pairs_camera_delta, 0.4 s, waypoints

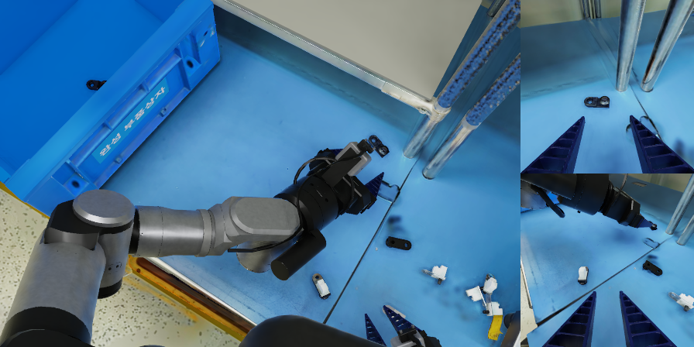R 190 229 1014, -34 -65 68, 92 -38 11, 32. L 195 -18 1129, 67 -42 61, 66 72 -23, 60. Camera 1132, 0 -27 -96

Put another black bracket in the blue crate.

R: position x=+0 y=+1 z=+0 rotation rx=+0.0 ry=-0.2 rz=+0.1 grip=+1 | L: position x=+9 y=-26 z=+22 rotation rx=+2.4 ry=-0.4 rz=-3.0 grip=+1
